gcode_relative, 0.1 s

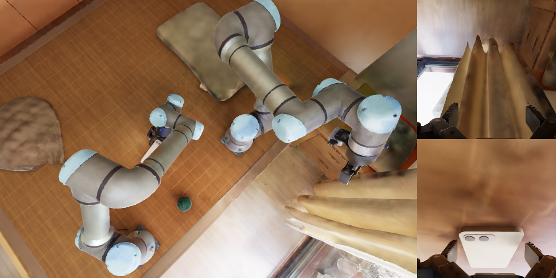R -283 27 2, 11 -70 -71, 99 16 0, 88. L 374 412 431, 48 -1 -88, 3 100 0, 87. Camera 77 40 1141, -17 18 -97, 73 68 0

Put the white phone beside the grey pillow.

T1 G91 G1 X0.3 Y0.4 Z-0.1 A0.0 B0.0 C0.0 S83.2
